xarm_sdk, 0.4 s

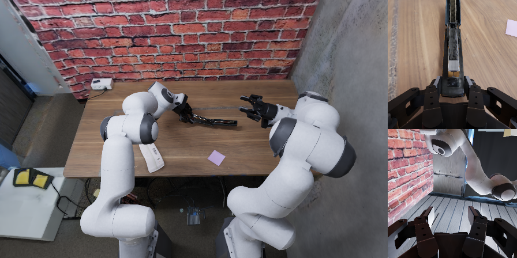R 493 -259 382, 23 95 22, -97 24 -4, 55. L 651 -21 55, -18 -66 -73, -97 26 0, 36. Camera -170 -22 1188, 55 0 -84, -3 -100 -1
right.set_servo_cartesian([493.5, -258.6, 382.1, -10.0, 77.0, 66.2])
right.set_gripper_position(547)
left.set_servo_cartesian([651.1, -21.0, 55.0, 179.7, -43.4, -104.6])
left.set_gripper_position(356)

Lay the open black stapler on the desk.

right.set_servo_cartesian([493.4, -258.5, 382.2, -10.0, 77.0, 66.2])
left.set_servo_cartesian([654.0, -21.4, 34.3, 180.0, -43.2, -105.0])
left.set_gripper_position(0)
